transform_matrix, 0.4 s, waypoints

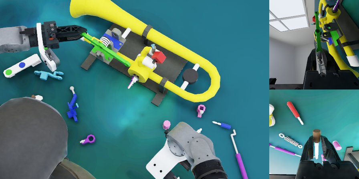R 196 -208 46, -3 -1 -100, 39 92 -2, 18. L 365 123 178, 57 -81 -13, 1 17 -98, 15. Camera 6 -175 949, 33 14 -93, 40 -92 0
right matrix: -0.922 0.387 -0.030 0.196 0.387 0.922 -0.014 -0.208 0.022 -0.025 -0.999 0.046; gripper: 0.018
left matrix: -0.822 0.014 0.569 0.365 -0.559 0.172 -0.811 0.123 -0.109 -0.985 -0.134 0.178; gripper: 0.015

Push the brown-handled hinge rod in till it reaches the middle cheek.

right matrix: -0.952 0.294 0.079 0.202 0.300 0.861 0.411 -0.082 0.052 0.415 -0.908 0.091; gripper: 0.000
left matrix: -0.823 0.013 0.568 0.365 -0.558 0.172 -0.812 0.124 -0.108 -0.985 -0.134 0.178; gripper: 0.000
